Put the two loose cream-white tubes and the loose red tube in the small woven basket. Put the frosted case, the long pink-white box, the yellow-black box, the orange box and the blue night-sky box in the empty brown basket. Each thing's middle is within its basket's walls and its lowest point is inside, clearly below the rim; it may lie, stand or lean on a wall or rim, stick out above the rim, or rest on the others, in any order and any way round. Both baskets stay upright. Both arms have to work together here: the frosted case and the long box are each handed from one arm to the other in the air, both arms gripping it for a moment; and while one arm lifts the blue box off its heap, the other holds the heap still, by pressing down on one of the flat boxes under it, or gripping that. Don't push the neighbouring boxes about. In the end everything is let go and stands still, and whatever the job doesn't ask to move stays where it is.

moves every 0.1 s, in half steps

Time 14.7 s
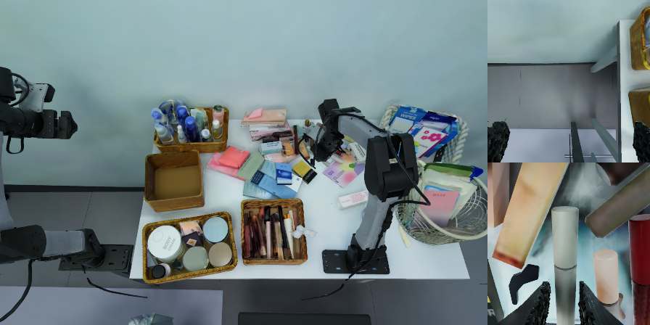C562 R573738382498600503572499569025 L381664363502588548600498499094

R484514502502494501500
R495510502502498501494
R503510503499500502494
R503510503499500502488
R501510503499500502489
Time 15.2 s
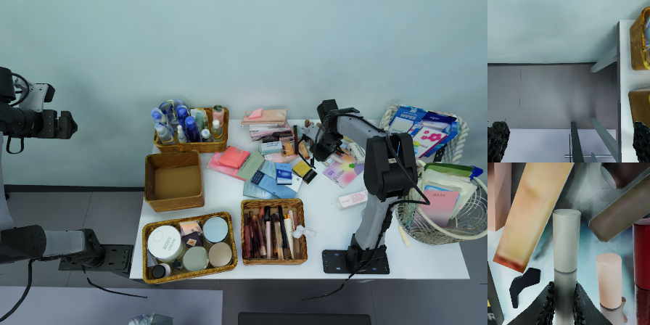C562 R573739382498600503572499570015 L381664363502588548600498499094

R501510503500500500491
R502510501500500500492
R502510501500500500495
R499510502499500502495
R499466502502500501504
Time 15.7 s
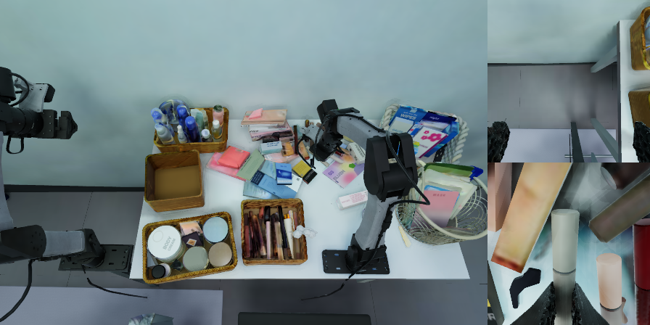C562 R573739382498600503572499570014 L381664363502588548600498499094

R499422502
R500394504
R498370504505500502500
R501370494505500502500
R504380482
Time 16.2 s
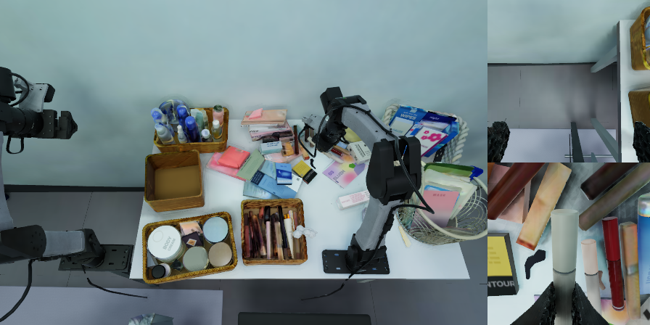C562 R572726385497600505572498570014 L381664363502588548600498499094

R504416480
R504444482
R504486486496500500500
R502512496
R503510499
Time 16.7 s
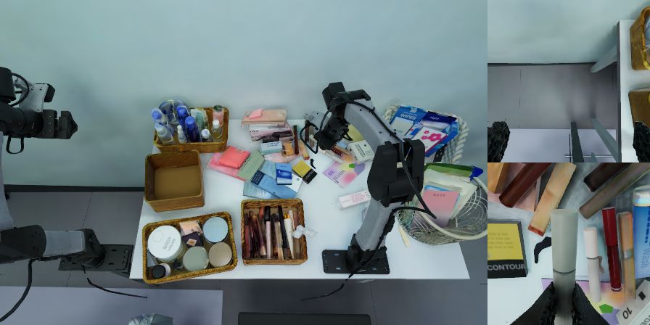C562 R572721383498600503572499570014 L381664363502588548600498499094

R502508501
R501502503
R501498507
R502498505
R501498503
R501498503
hold
R501498503
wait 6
R483474464498498499500
R466452428495494498500
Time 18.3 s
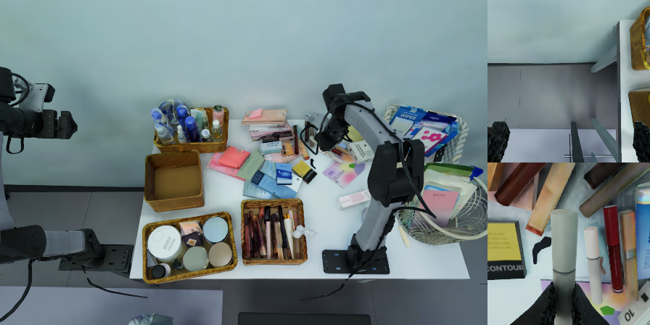C562 R573722383498600503572499569014 L381664363502588548600498499094

R443436390496498498500
R425422367498502499500
R421436352498516499500
R425456347495530498500
R427480346493542495500
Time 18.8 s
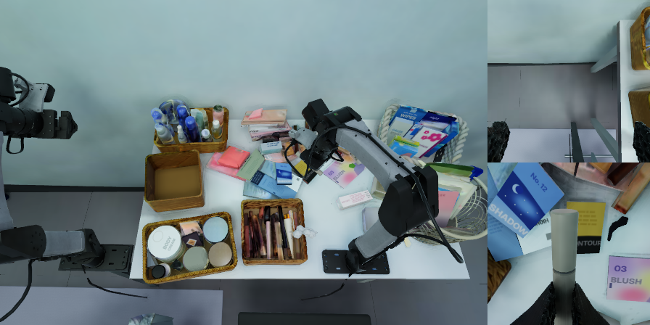C562 R558711361496600504571500570014 L381664363502588548600498499094

R430488350494550493500
R432490355498556495500
R434488360501562494500
R427478368503564499500
R420468373505566502500
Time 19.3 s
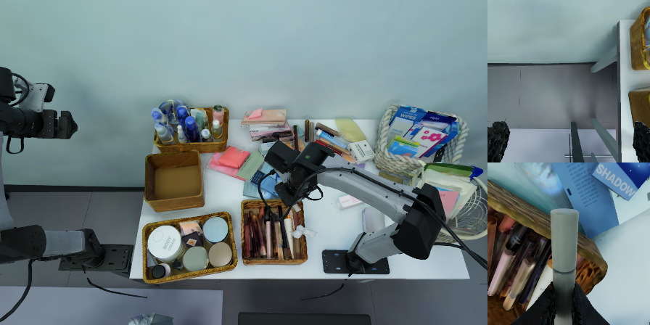C562 R539711332498600502584500554014 L381664363502588548600498499094

R428494386505562498500
R434518397503558493500
R449560427504546495500
R453594453504534500500
R469592480507524505500
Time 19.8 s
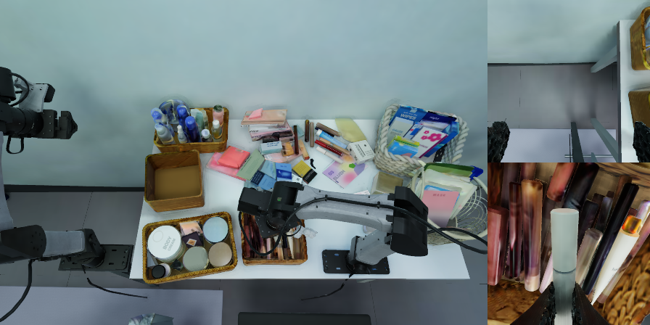C562 R527720310503600501595497531014 L381664363502588548600498499094

R476578494508516506500
R477542503508510508500
R479516504508504508500
R488504508507504505514
R499504513506506501512
